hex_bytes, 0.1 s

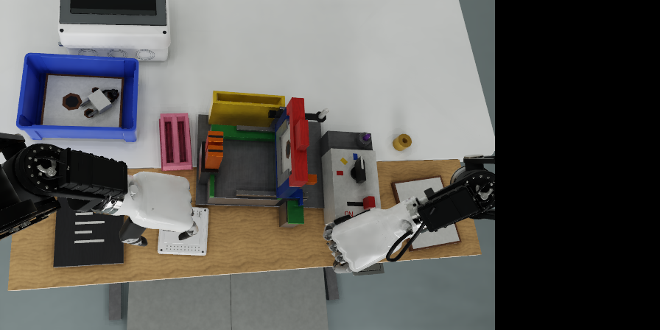R 306 734 78, 31 91 -29, -68 -1 -74, 35, tips -113 112 152, -125 170 165, -106 114 121, -122 112 104, -143 110 95. L -18 677 85, 3 84 -54, 98 8 18, 49, tips 47 104 187, 50 186 197, 52 125 145, 71 129 131, 93 133 126. Camera 774, 16 94 30, 99 -17 0

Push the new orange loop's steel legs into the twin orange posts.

7A085B7CF7D07ED86CFFF800800800800800800800800800800800800800800800800800800800800800708800800800800800800800800800800800800800800800
